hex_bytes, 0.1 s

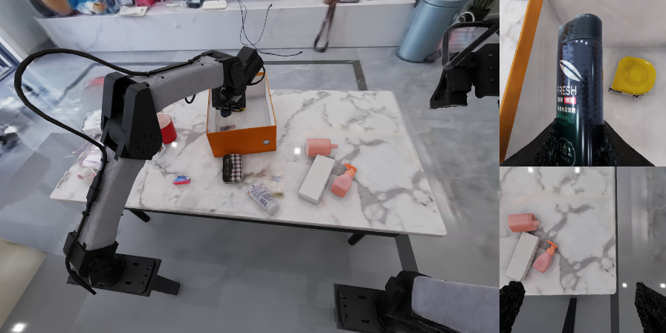R 326 245 277, 8 89 45, 99 -1 -16, 94. L -124 466 595, -32 74 58, 95 27 19, 33. Camera 552, -7 81 58, 100 8 0

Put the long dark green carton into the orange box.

8008008008008008000007E180B8568067F1807FFF
